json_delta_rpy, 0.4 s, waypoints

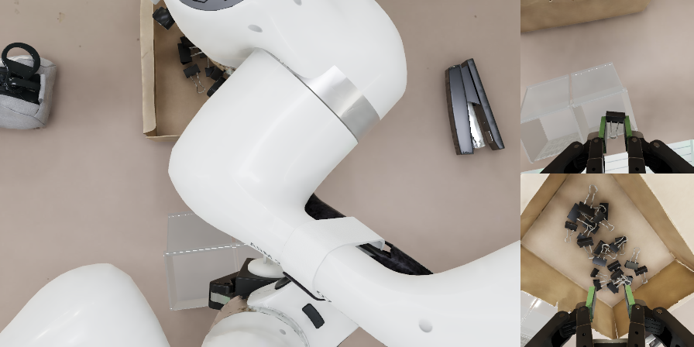R 504 -27 92, 1 -12 -99, 76 -64 8, 37. L 268 -41 79, 19 -15 -97, -9 -99 14, 25. Camera 362 -8 805, 3 -1 -100, 0 -100 1

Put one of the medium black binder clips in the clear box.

{"right": {"position": {"x": 3.3, "y": 63.3, "z": -19.3}, "rotation": {"roll": -0.3, "pitch": 0.0, "yaw": -0.2}}, "left": {"position": {"x": 1.0, "y": 1.0, "z": -0.1}, "rotation": {"roll": -0.1, "pitch": -0.1, "yaw": 0.0}, "grip": 0.00}}
